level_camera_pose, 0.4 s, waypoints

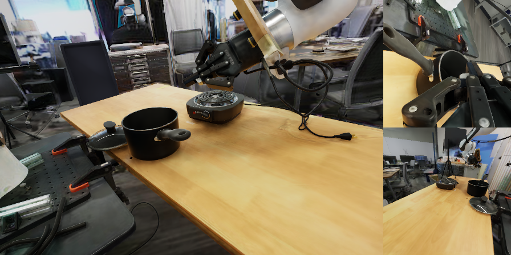R -15 118 467, -91 41 -1, -31 -70 64, 3. Camera 337, -4 45 89, 100 9 0
R496529367409541499469430564003

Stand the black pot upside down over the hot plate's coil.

R496539364406526479467418546063
